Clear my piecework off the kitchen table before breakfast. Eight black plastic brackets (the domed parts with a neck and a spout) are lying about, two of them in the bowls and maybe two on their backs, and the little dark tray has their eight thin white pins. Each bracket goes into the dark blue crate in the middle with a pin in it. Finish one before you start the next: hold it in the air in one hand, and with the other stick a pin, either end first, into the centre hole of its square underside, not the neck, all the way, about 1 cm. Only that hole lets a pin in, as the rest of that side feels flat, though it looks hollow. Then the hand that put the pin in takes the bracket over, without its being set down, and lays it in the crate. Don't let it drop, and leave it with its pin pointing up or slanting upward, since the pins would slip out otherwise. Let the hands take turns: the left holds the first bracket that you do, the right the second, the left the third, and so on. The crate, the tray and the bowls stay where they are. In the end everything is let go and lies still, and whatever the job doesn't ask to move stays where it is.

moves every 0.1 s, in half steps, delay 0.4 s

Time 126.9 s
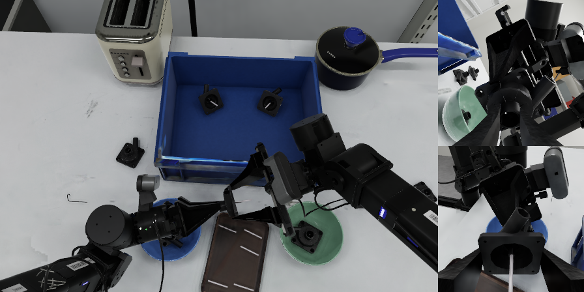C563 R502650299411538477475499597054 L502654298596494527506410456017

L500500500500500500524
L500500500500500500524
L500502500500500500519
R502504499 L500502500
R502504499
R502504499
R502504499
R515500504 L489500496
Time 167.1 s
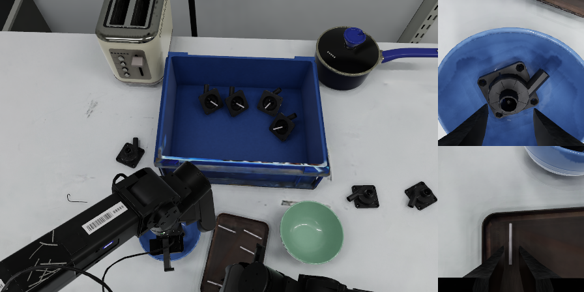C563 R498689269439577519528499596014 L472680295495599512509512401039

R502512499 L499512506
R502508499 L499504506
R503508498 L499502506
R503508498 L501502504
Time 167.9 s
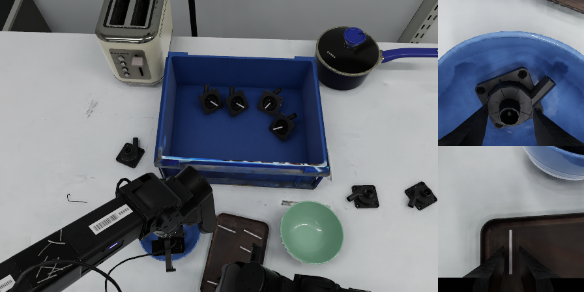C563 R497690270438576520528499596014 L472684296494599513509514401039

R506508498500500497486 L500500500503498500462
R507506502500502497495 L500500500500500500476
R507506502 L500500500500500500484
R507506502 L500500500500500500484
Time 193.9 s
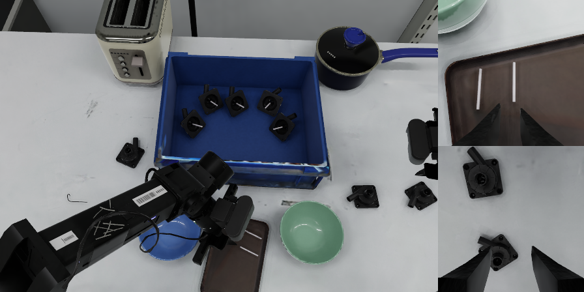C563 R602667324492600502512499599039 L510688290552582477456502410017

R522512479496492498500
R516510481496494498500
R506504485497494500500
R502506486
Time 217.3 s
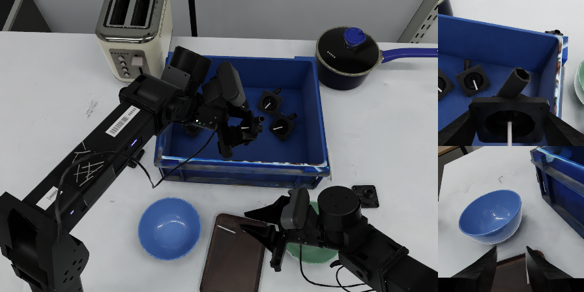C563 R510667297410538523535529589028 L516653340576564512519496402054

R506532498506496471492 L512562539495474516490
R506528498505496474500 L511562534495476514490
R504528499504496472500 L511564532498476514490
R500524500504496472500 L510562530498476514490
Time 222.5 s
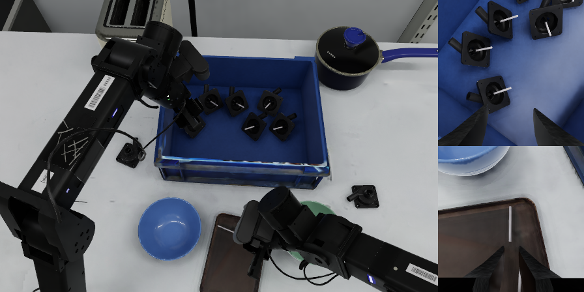C563 R510685295447582522537499593014 L483658353533590527554505416039

L449496478498514501500
L427496480498512501500
L454494485498510501500
L460500483498512501500
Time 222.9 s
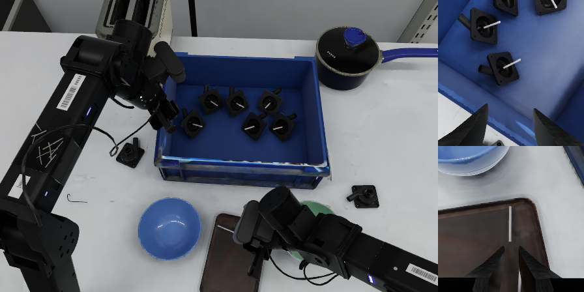C563 R510685295447582522537499593014 L472657351533591524550505413039

L450506477498514501500
L430510477498512501500
L458502484499510498500
L466514485499512498500
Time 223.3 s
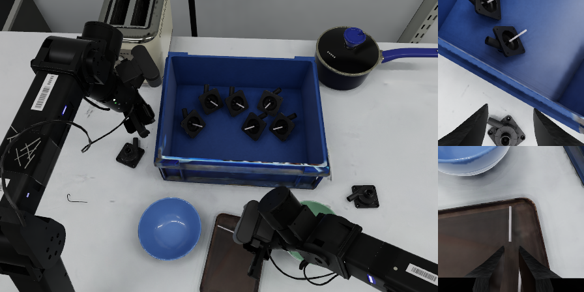C563 R510685295447582522537499593014 L461657349532592522545505411039

L458528481499514498500
L445536484498512501500
L466518491503510500500
L485520494503510500500
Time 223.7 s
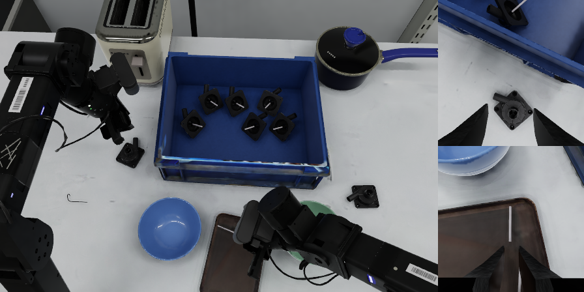C563 R510685295447582522537499593014 L450659346531593519540505409039

L492528493502510499500
L491532494500510500500
L490526497500508500500
L493520498500508500500
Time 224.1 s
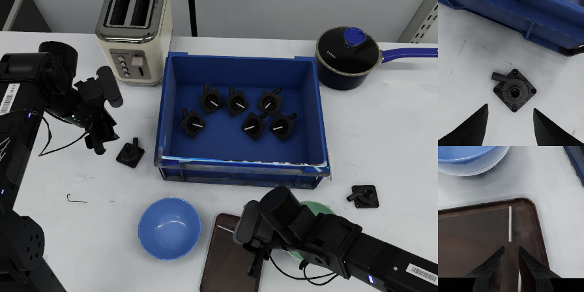C563 R510685295447582522537499593014 L442666344531594516536504407039

L496518495
L499516496
L500514497
L500512497
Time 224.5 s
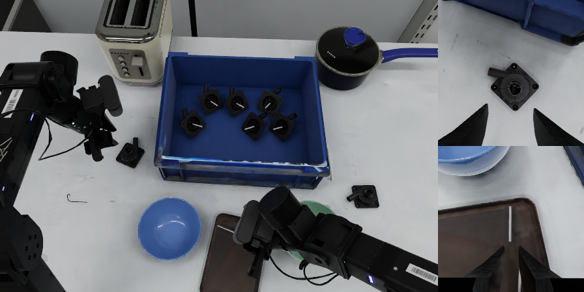C563 R510685295447582522537499593014 L440671343531594515531504405039

L500512497500504500500
L500510497
L500506497
L502502496
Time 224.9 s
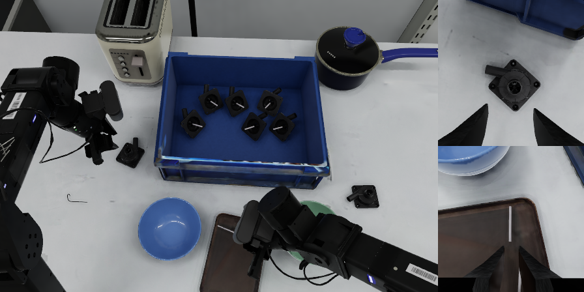C563 R510685295447582522537499593014 L440675343531594514530504405039

L503500498
L503498498
L502498496
L502498496
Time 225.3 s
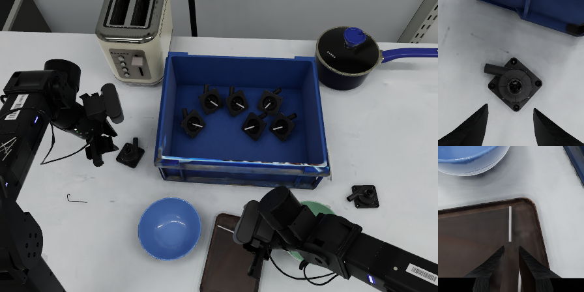C563 R510685295447582522537499593014 L439677343530594514529505404039

L503498498
hold
hold
hold
hold
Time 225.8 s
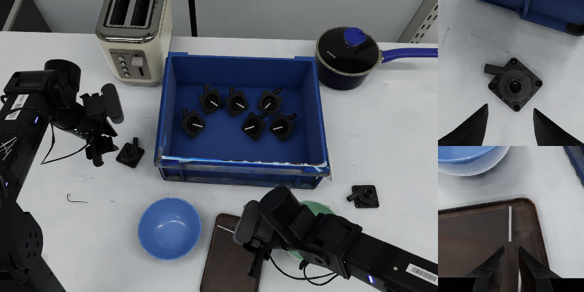C563 R510685295447582522537499593014 L439677343530594514528505404039

hold
R488504504 L508514501
R476510508 L515530504
R480506507 L512524506
R483506508 L509524508498498501500
R483510508 L508524507
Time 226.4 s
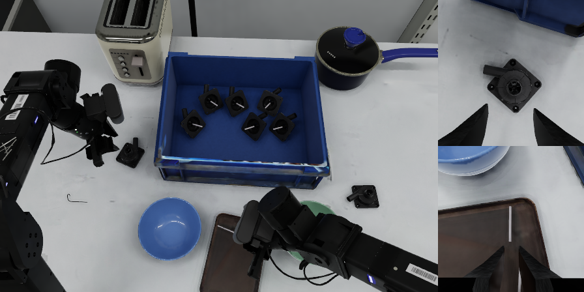C563 R509685295447582522536499593014 L440677343531594513528504404039

R483512508 L508528507
R485508506 L506524505
R489504506 L504520505
R492506503 L502518506
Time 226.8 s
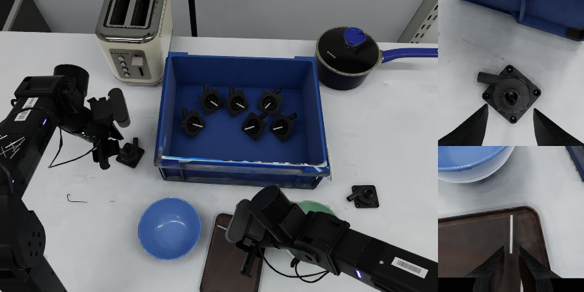C563 R506687296447582521536499593014 L442681343531594512528503404039

R495510504 L502518506497498502500
R494512502 L502518503
R496512501 L502516503
R500508500 L500510503
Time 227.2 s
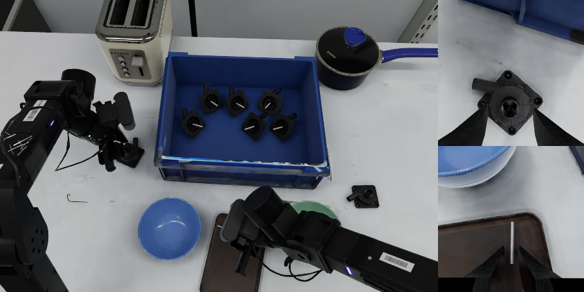C563 R504689297447582521536499593014 L444685343531594512528503404039

R502506499 L497508502
R503508498 L497506502
R503508498 L497506502
R503506498 L497504502
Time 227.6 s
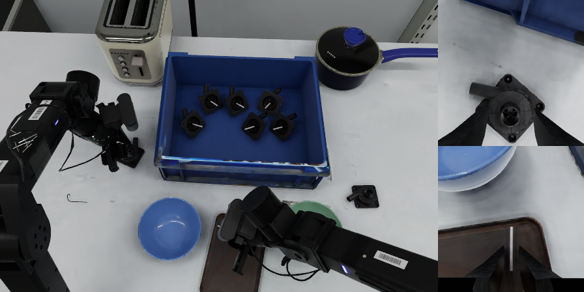C563 R502690298446581522536499593014 L445687343531594511528502404039

R505506496 L497504502
R503506498499500498486 L498502501501500502462
R503506498499500498486 L498500501501500502462
R506506498 L500500500500500500477
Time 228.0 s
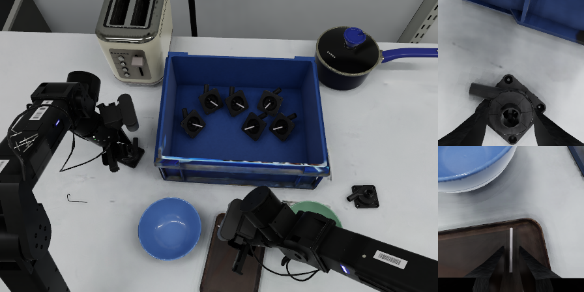C563 R502690298446581522536499593014 L444687344531594511528502404039

R506506501 L500500500500500500484
R506506501 L500498500500500500484
R506506501 L500498500500500500484
R504504499
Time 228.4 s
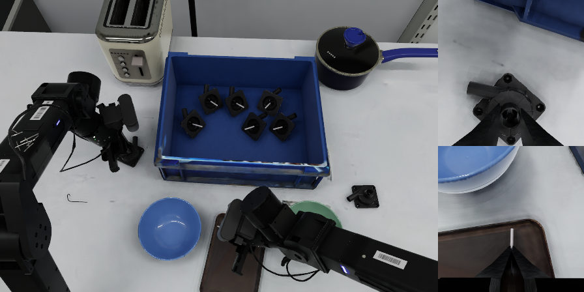C563 R502690298445581522536499593002 L444688344530595511529502404017

R504504499
R506504501
R506504501
R503504500
R504504499
R503502500
R503502500
R504504499
R504504499
R503502500
R502504499
R503504498
R503502500
R498494504502502499499 L502478499501500494490
R492488506504502502499 L502456499503500490490
R490476500505502506499 L505434496504502479490
R488464491506502508499 L507426492506504471490
R486462488506500511499 L507440490505504474490
R480442487504484522499 L511430484506504468490
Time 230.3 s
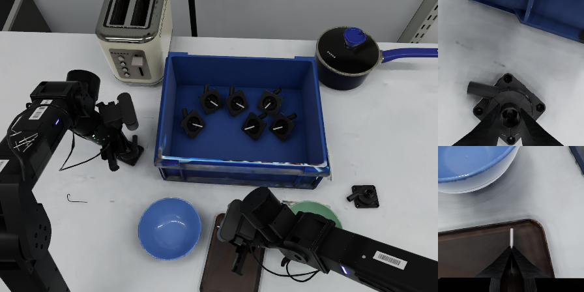C563 R502690298446581522536499593001 L444686344531594512529503404017

R482424486502470529499 L513414478510504463490
R492394489501458532499 L518404461510504457490
R505374496503456530499 L526408448510506457490
R510378503504458529499 L530442440508506461490
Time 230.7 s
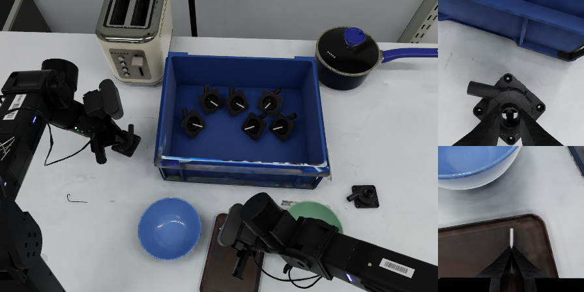C563 R503688296447581525537496593001 L445673344545588516529502404017

R511394502502462526499 L532470439508504467490
R513404500501464524499 L530482440507504470490
R503428498503474520499 L519486468506502481490
R503428498504476522499 L524488469508502481490
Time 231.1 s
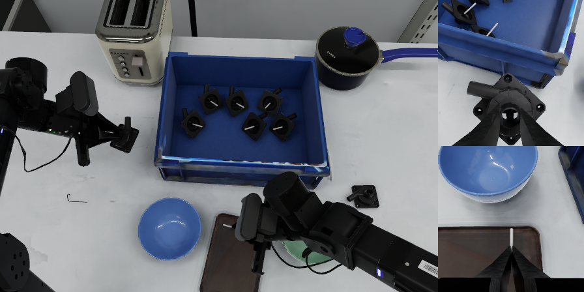C563 R506673296434574513520500598001 L448656337565573521528502404017

R510416503504472522499 L536492458508502477490
R514400509505468526499 L544488449508502471490
R504428499504476522499 L528490471507502480490
R502434493503474520499 L534490472507502480490
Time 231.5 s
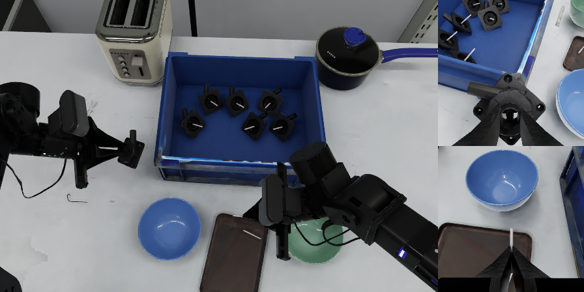C563 R510662297428569501504503600002 L453653327576562522527501404017

R504420499504470525499 L548490461508502474490
R506418501505470526499 L552486459508502471490
R494432492504476522499 L552486463508500471490
R482442489504482519499 L557488462509500468490
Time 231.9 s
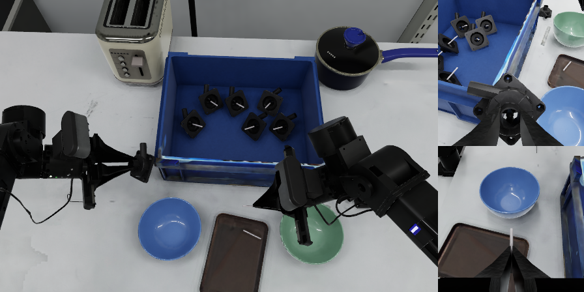C563 R513651299424564492491503600002 L459652319583550523526501403017

R480448490503488518499 L553486468508502471490
R484458492503492518499 L556482471508502471490
R488466494504494515499 L562482469507500470490
R488470497504496515499 L555480474508500471490
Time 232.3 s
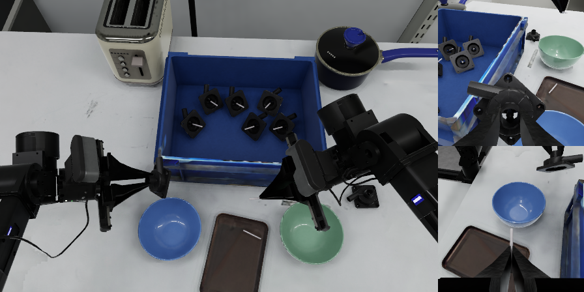C563 R515642300422559481478502598002 L469651310590535524526501403017

R488470497505496514499 L554476479510498470490
R488470497505496514499 L554478479510496470490
R488470497505496514499 L551476482511496472490
R492476499503496510499 L528478494508496481490
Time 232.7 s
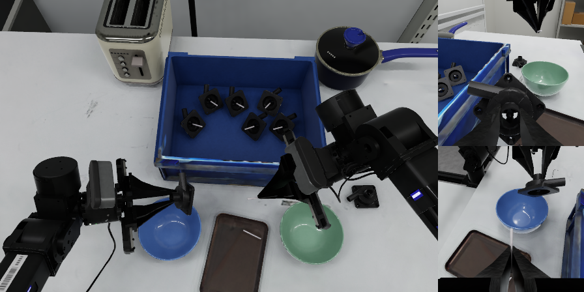C563 R514640299421558479476502597002 L481650302596517523523500403017

R496486498502498506499 L523480498507496482490
R499494498 L526486495507496480490
L526488495507496480490
L520482497508496481490
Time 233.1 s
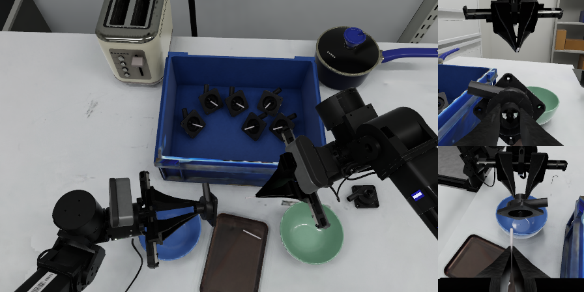C563 R513638299419555479475500597002 L491648297598501522522501402017

L513482498508496484490
L512486499506496488490
L511488502506496491490
L512490503504496492490
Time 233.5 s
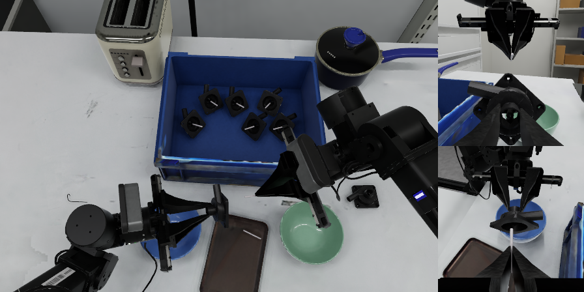C563 R512636299419554479474499597002 L497647296597490522522500403017

L511490504504496492490
L508490504504496492490
L502492503504496495490
L498492504
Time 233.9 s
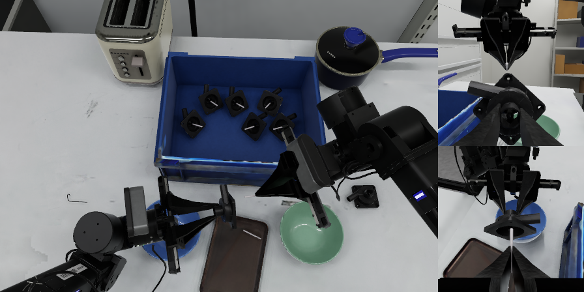C563 R512636299418554479474499597002 L500646295596484522522501403017

L498494504
L497494502
L497494502
hold
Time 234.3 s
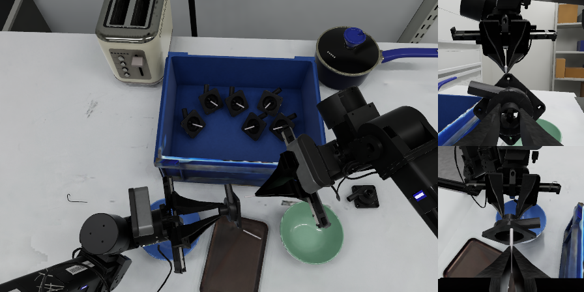C563 R512636299418554479474499597002 L501645296596482522523501403017

hold
hold
hold
R502510499503500490499 L500500500544492509490
